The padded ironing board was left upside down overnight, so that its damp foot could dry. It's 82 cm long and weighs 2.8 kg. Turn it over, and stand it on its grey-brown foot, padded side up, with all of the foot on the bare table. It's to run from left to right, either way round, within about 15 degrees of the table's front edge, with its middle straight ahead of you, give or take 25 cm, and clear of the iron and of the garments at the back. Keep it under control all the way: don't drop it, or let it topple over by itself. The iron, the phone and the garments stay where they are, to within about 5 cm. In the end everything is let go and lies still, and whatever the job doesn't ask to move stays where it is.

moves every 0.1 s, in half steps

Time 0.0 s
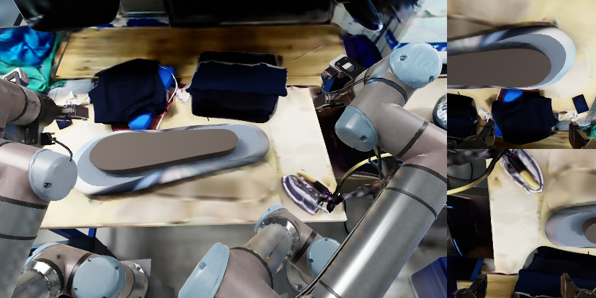C560 R581650373495588547400499492087 L399646361496586550400500492088

R498506504498500502488 L492504501500500498488
R495512508498500504488 L486510501498500494488
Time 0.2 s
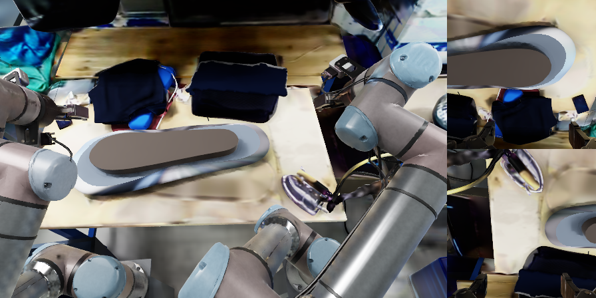C560 R580650373495588547400498492087 L399646361496586550400500492088

R488528521495498512488 L464524505497502488488
R480544532491498519490 L446538506494502480490
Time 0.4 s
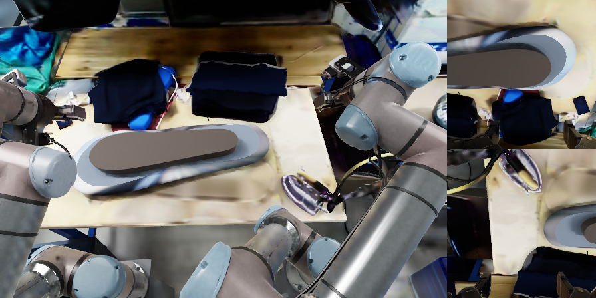C560 R580651374493589546400497492077 L398647361498587550400502492077

R470568548486496529500 L417560510492504471500
R461588561483496535500 L393578512489504461500
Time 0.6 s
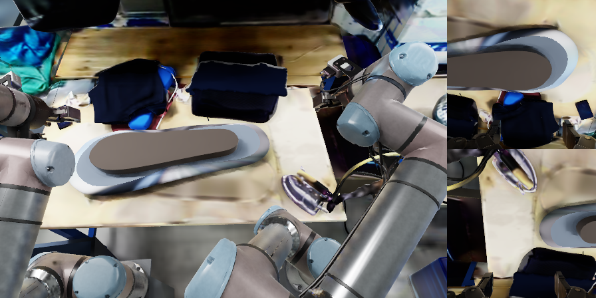C560 R578655376488589544401491492075 L394650362503588548401507493076

R449614574479494546500 L367602514486504451500
R442634583476492552500 L347620516484506443500
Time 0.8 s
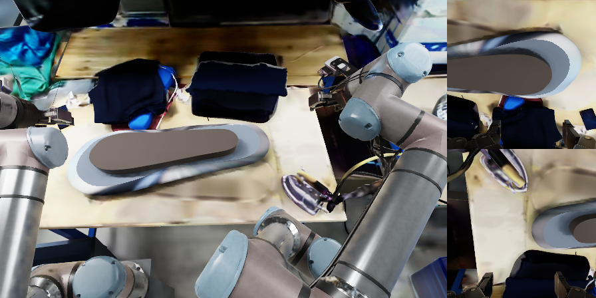C560 R576661381480590540402482491075 L386657363512589545402516493076

R438652585472492558500 L335638517483506435500
R434662585471492560500 L329648519485506431500
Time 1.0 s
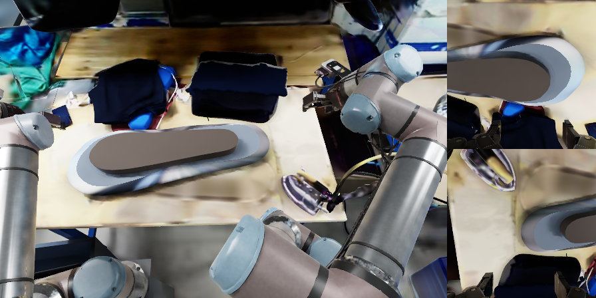C560 R572670386469589534405470490075 L377665364524588540404528494076

R434670579471492562500 L333662517483504429500
R434676575469492565500 L339672516485504429500
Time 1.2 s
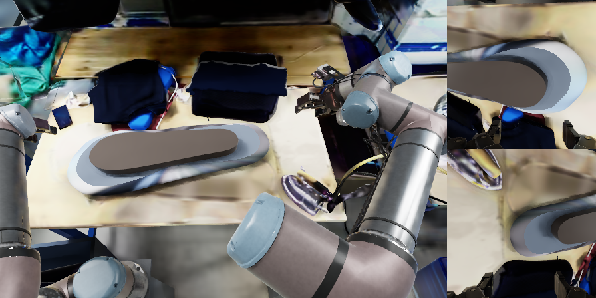C560 R568680391457586528410458491075 L367674365537586536409542494076

R437680567471492564500 L355684517483504429500
R438682559471492564500 L369694516483504429500
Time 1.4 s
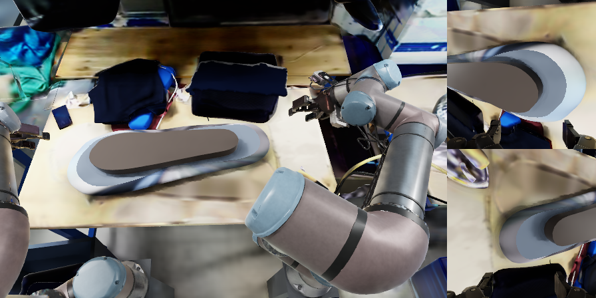C560 R565691395445581522417445493075 L358685366549581533416554493076

R444676548473492560500 L395694514483504433500
R449668538472492558500 L415694515483504437500
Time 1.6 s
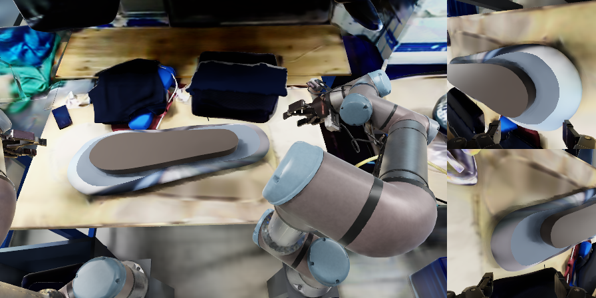C560 R561701398435574516425435495075 L351697367561574529425565491076

R456652527476494552500 L443678512486504443500
R461638519477494546500 L463664511486504449500
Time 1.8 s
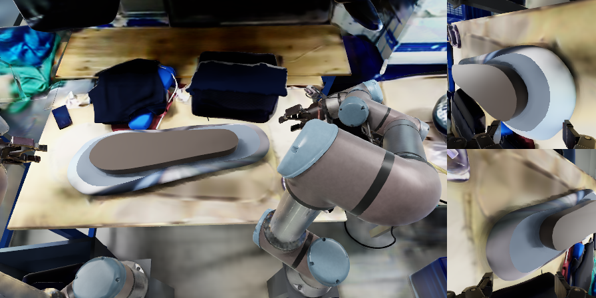C560 R558711400426567511433426498075 L347708368570567526433574490076

R469614512481496540500 L481638508489504459500
R475596508484496533500 L492618505491502465500
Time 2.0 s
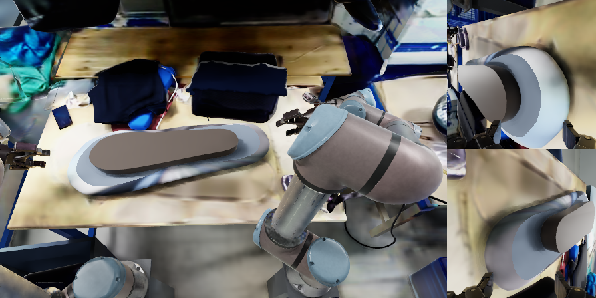C560 R556718401421561508439421500075 L346716368576561524440579488076

R482572505490498525500 L498588504494502474500
R486552503491498519500 L502566502494502480500
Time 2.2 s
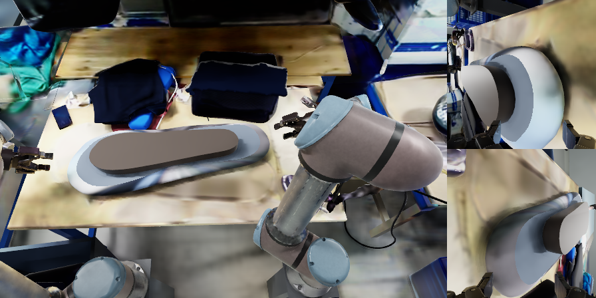C560 R555722401418557506443418502075 L346721369579557523444582487076

R492534503495498510500 L502542502497500488500
R496520502496498506500 L502524502497500492500
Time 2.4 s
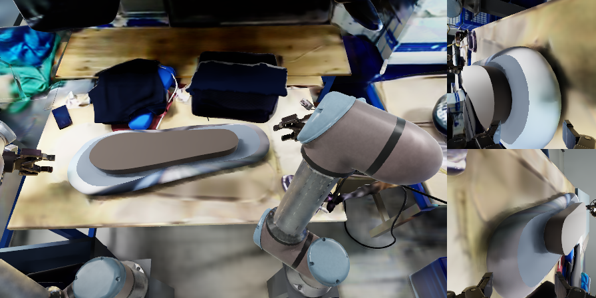C560 R555725401416554505446416503075 L346725369581554522448584487076

R498510502 L500512502
R498504502 L500506500
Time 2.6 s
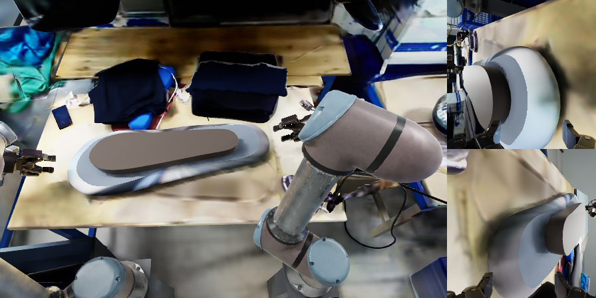C560 R555726402415553504447415503075 L346726369582553522449585486076

hold
hold
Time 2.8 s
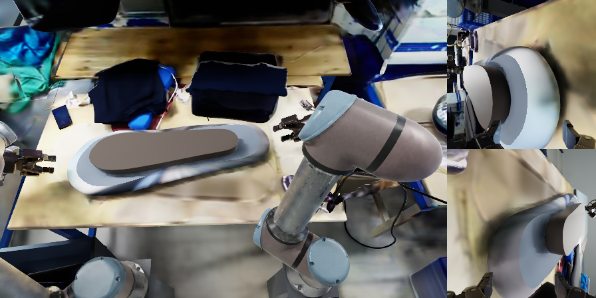C560 R554726402415553504447415503075 L346726369582553522449585486076

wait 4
R494520500 L510520503
R488540503 L520542504
R478560506 L535564509
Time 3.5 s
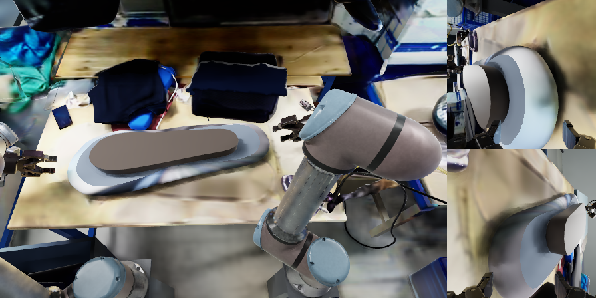C560 R554727402415553504447415503075 L346727369582553522449585486076

R468576506 L547580510
R460574505500500500494 L551578512500500500494
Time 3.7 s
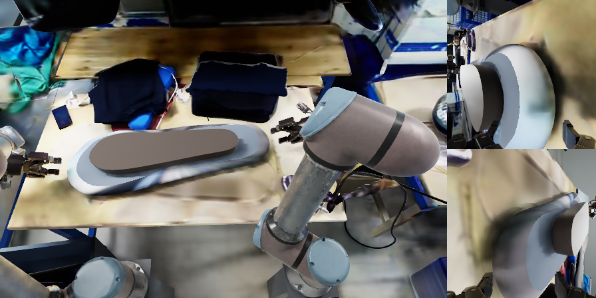C560 R552732403415553504447415503075 L349733370582553522449585486076

R456570503500500500494 L551572512500500500494
R456554501500500500492 L547556510500500500492
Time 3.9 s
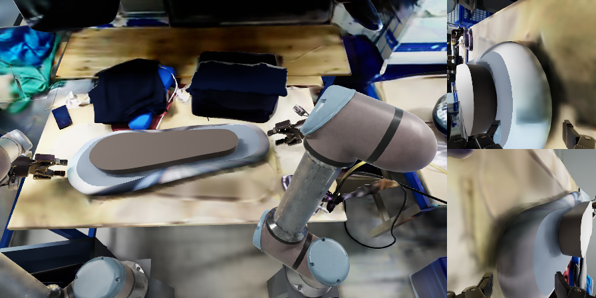C560 R550737403415553504447415503073 L352737370582553522449585486073

R460540501 L541542509
R466528501500500500494 L535528507500500500495
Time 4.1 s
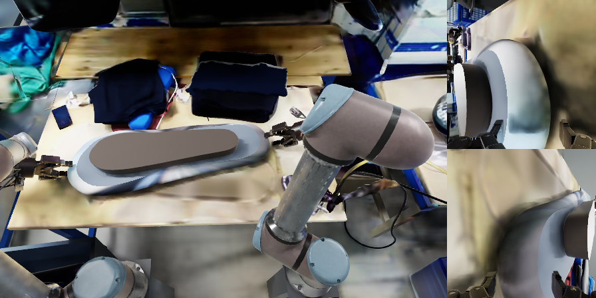C560 R547739403415553504447415503068 L355740371582553522449585486069

R472518500 L529518506
R482510499500500500494 L520510504500500500494
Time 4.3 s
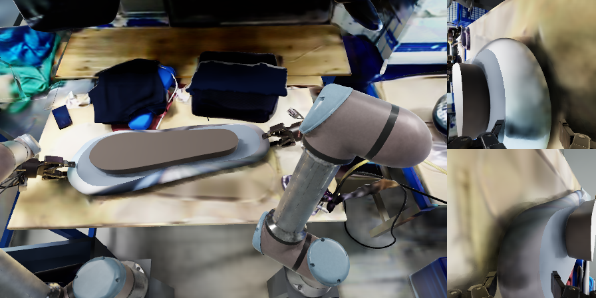C560 R545740403415553504447415503067 L356741371582553522449585486067

R488506499500500500494 L514506503500500500494
R494502498500500500491 L508500501500500500491
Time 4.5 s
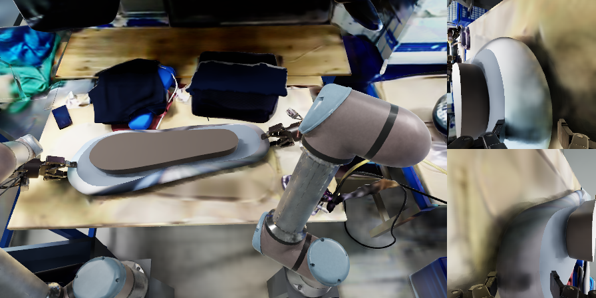C560 R545741403415553504447415502065 L357742372582553522449585486066

R496498498500500500491 L506498502500500500491
R498496498500500500488 L504494500500500500490
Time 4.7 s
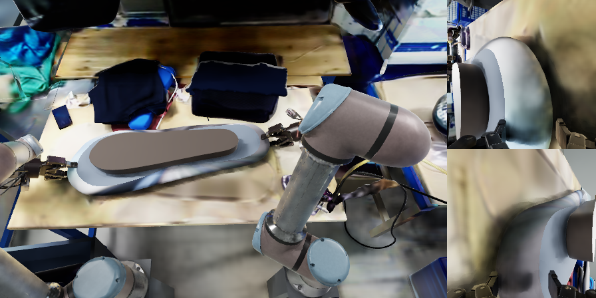C560 R544741403415553504447415502060 L357742372582553522449585486062

R498492498500500500490 L504490500500500500490
R500492498500502500460 L504490500500500500460
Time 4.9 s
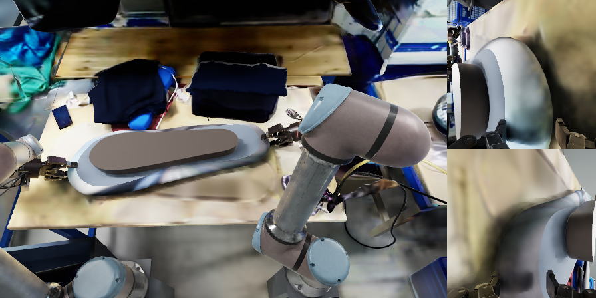C560 R544741403415553504447415502057 L357742371582553522449585486062

R500490498500502500460 L502488502500500500460
R498492500498502500460 L502490502500500500460
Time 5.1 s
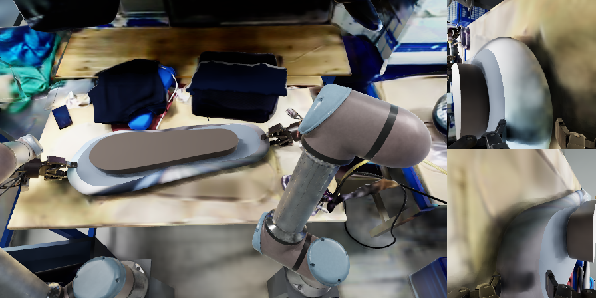C560 R545740403415553504447415502055 L357741371582553522449585486061

R498494500498500500460 L502492502
R498496500500500500460 L502492502
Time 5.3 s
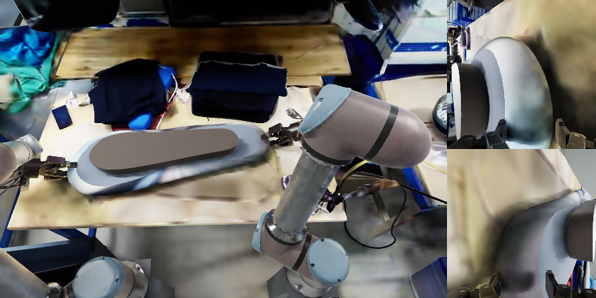C560 R545740403415553504447415503055 L357741371582553522449585486061

R498496500 L502494502
R498496498 L502494502
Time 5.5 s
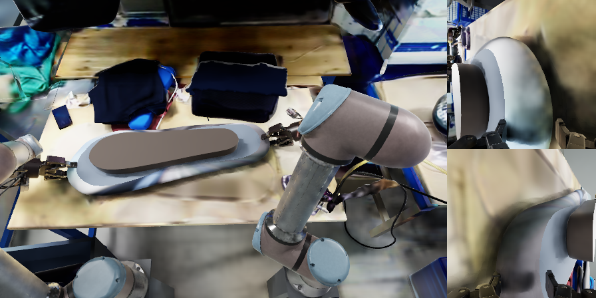C560 R545740403415553504447415503055 L357741371582553522449585486061

R498496498 L502494504
R498496498 L502494504
L502494504
L502494502
L502494502
L502494502
L502494502
L502494502
R498494498498500500490 L502492502
R498492498 L502488502498500500490
R498478496490500499490 L502478502492502499490
R500466494484502497490 L504468502486502497490
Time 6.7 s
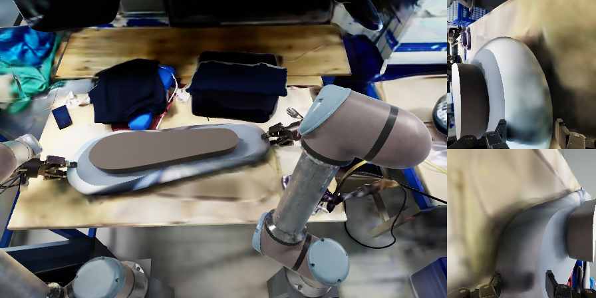C560 R545739403416554503447416504055 L357740371582553521449585485061

R499450490474502496490 L504452500473502494490
R501436488463502495490 L504440498465502493490
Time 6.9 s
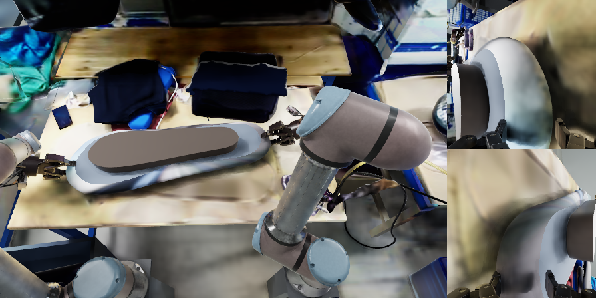C560 R545737403416554501446416508055 L358738371583553518450584481061

R501424486451502492490 L506430494451500492490
R501418484441500490490 L507422489441500488490
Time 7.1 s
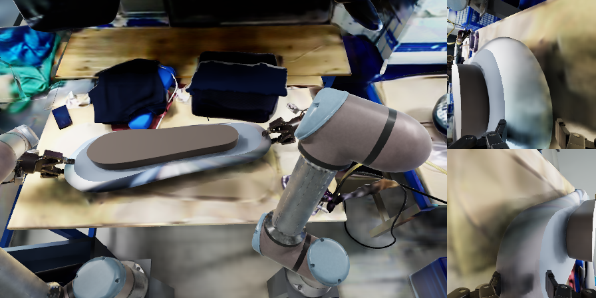C560 R545732402417555496445418516055 L358735371584553513451583473061

R503418484431500489490 L509420485433500489490
R503422482425500488490 L509420481427500488490
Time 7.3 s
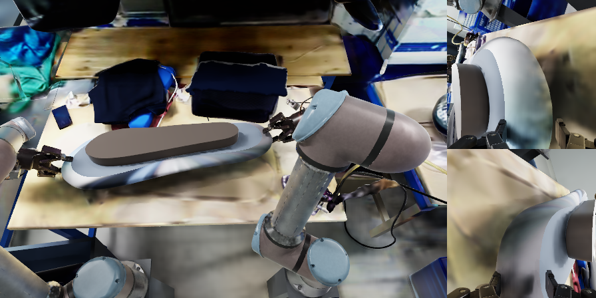C560 R545728401418556489443422527055 L358730370585553506453580462061

R502430480423500488490 L510420479423500488490
R504438480421500488490 L510424477421500488490
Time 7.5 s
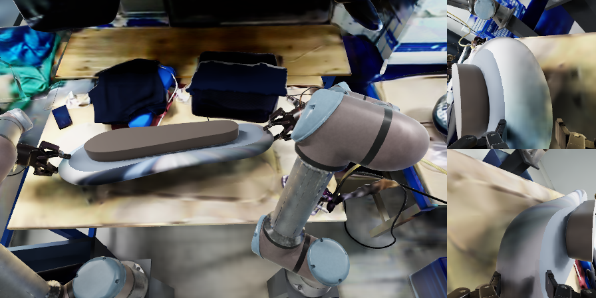C560 R546723400420556480441429539055 L358725368586551498455574450061

R504448478419500490490 L512426477419500490490
R504456478419498490490 L512426479419500490490
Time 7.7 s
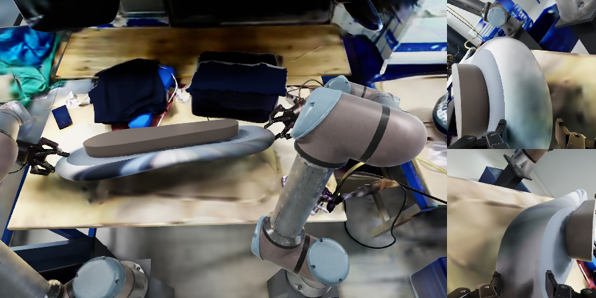C560 R546720399421554471440438550055 L359721367587548490457566438061

R504466476417500492490 L511430481419500492490
R506472473417500492490 L511432483417500492490
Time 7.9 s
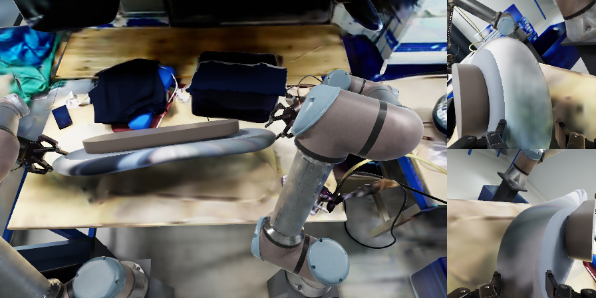C560 R547718398422549462438448559055 L359717366588544482458555428061

R506482471417500492490 L511440487417502492490
R506488469417500494490 L509446491417502492490
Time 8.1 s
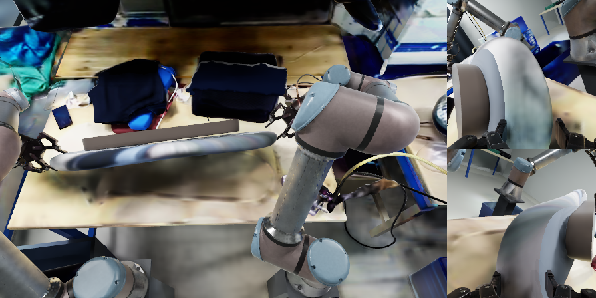C560 R547717396422543454438460567055 L360714365589539475459543419061

R504498470419500494490 L510456497419502492490
R504504470419500494490 L508466501419502494490
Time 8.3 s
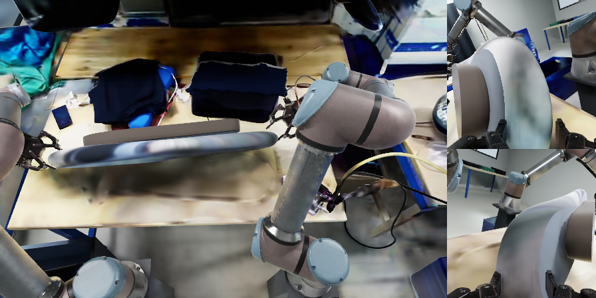C560 R548717394423536447437473573055 L360711364589533469459529414061

R504510472425502494490 L506478506425502494490
R502514474429502493490 L507490508431502493490
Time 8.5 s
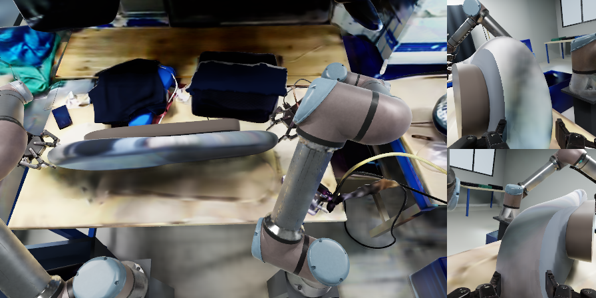C560 R548718393423530444437482576055 L360710364589528465459519411061

R502516478439502495490 L505500510441502494490
R500518480450502496490 L505506510449502494490
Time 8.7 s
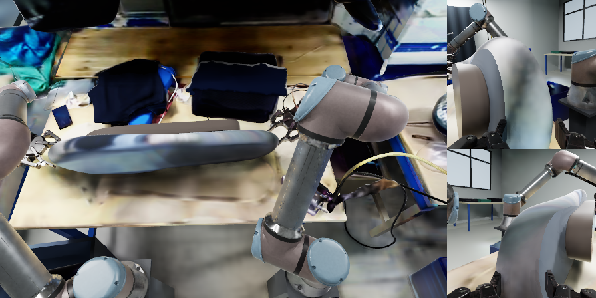C560 R549719391423521440438496578055 L360710365590520461459504409061

R499516486462500497490 L505510508462502495490
R499516488472500496490 L505512508472502496490
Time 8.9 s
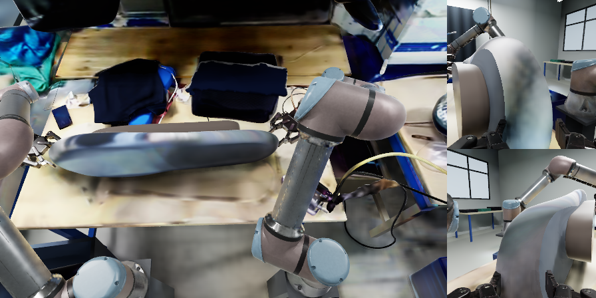C560 R549720390423518438438502578055 L360710365590517459459498409061

R499512492480500498490 L504510506482502497490
R498508494488500499490 L504508504488500499490
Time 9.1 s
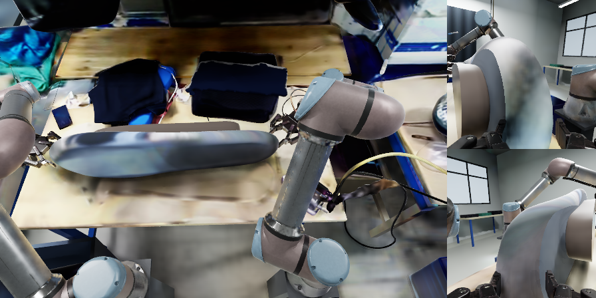C560 R549721390424515437438507578055 L360710366590514458459493409061

R500506494492500501514 L500510502492500499514
R500500500500500500507 L500500500500500500500
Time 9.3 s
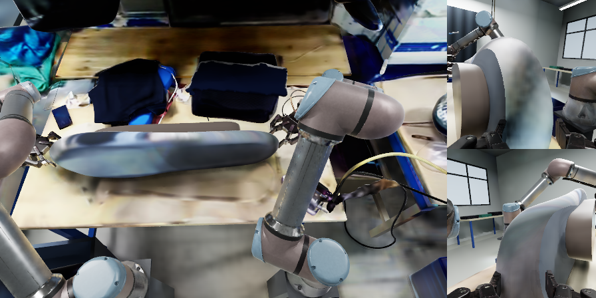C560 R549721390423514437438508578055 L361710366590513458459492409061

R500500500500500500507
R500500500500500500507 L500498500
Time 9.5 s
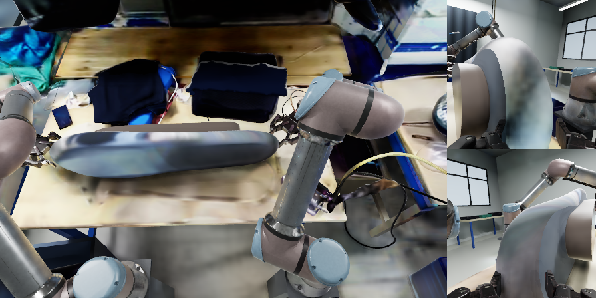C560 R549721390423514437438508578060 L361711366590513458459492409069

R500498500500500500506 L508496501
L510494501500500500487
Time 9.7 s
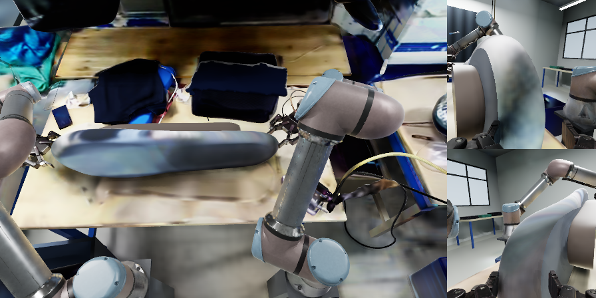C560 R549721390423514437438508578062 L361711366590513458459492409075

L508494501500500500488
L506494502500500500488
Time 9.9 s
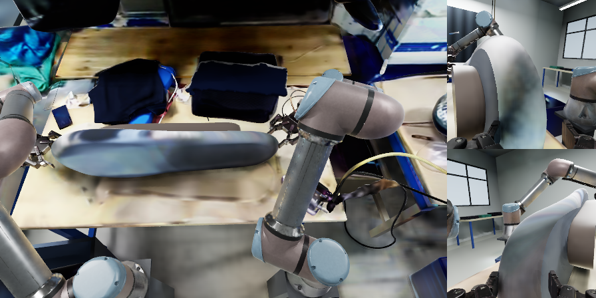C560 R549721390423514437438508578062 L361710366590513458459492409070

L504496500
L502496500
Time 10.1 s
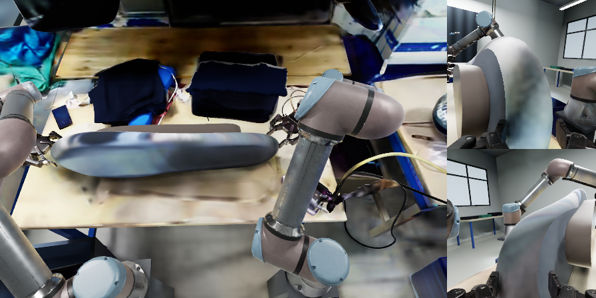C560 R549721390423514437438508578061 L361710366590513458459492409062

L502496500
hold
hold
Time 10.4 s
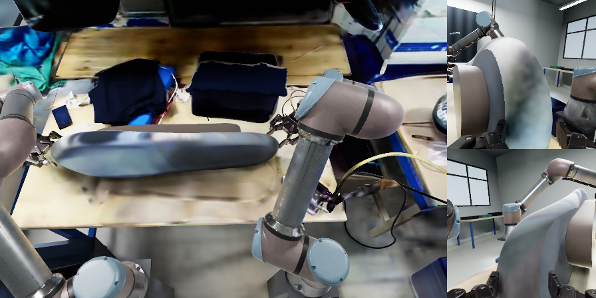C560 R549721390424514437438508578061 L362710366590513458459492409063

hold
hold
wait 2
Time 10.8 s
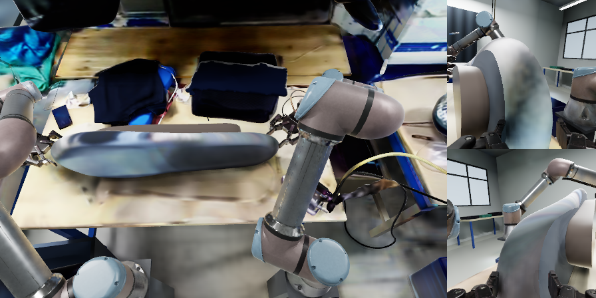C560 R549721390424514437438508578061 L362710366590513458459492409063

R499508492500502500517 L502500496498498504516
R499516482500506502517 L505500492499496510516
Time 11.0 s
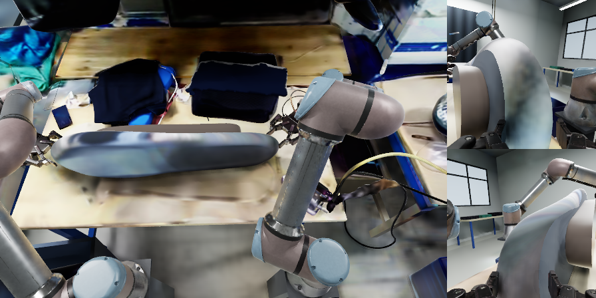C560 R549721390423514437438508578061 L362710366590513458459492409063

R490526479500518500519 L515498487498488524519
R480532477502530500519 L523496484499480538519
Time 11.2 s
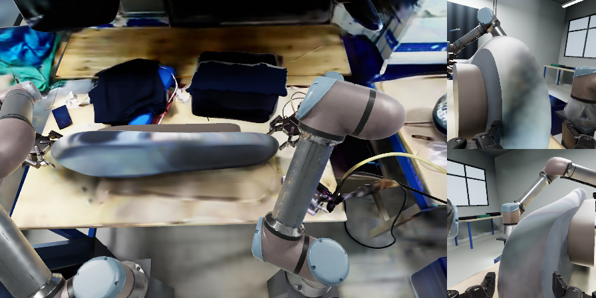C560 R549723388422514439440508579075 L363710365590516459460490409077

R470532480506542498510 L533496487500472552506
R461530483508550493500 L539498491503466562500
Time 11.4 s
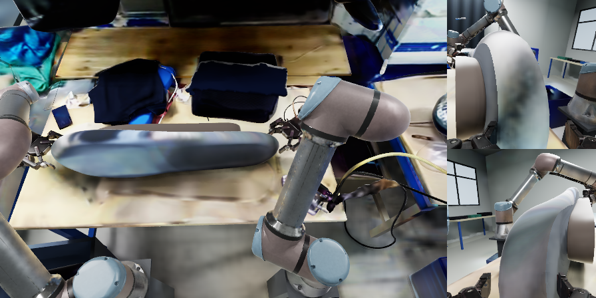C560 R547725387417515446446507584080 L364709364590526464466486407081

R463524489508546493500 L536498495504468556500
R465518493508540493500 L530500500506472548500
